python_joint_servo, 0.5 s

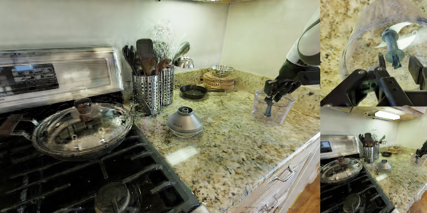R joints -12 6 -6 -150 2 174 -1, 490 -163 91, 29 -10 -95, 33 95 0, 37. Camera 193 502 355, 79 -41 -46, -47 -88 0
arm.servo_j([-0.203, 0.098, -0.105, -2.611, 0.040, 3.038, -0.022])
arm.gripper.move(0.037)

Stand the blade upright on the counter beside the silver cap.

arm.servo_j([-0.200, 0.098, -0.110, -2.611, 0.041, 3.038, -0.024])
arm.gripper.move(0.000)
